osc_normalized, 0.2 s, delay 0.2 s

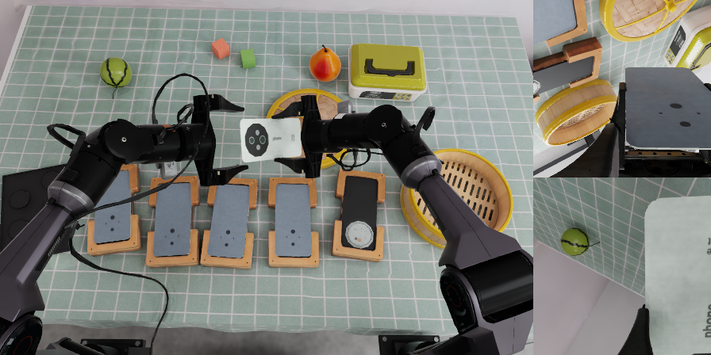R 390 -39 194, 32 71 -63, -86 -6 -50, 73. L 359 42 248, 40 -69 -60, 86 6 50, 94. Camera 9 -4 872, 40 -1 -91, -1 -100 1

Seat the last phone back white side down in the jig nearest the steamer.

[0.000, 0.000, 0.000, 0.000, 0.000, 0.000, -0.24, 0.012, -0.020, -0.020, 0.000, 0.000, 0.000, -0.88]
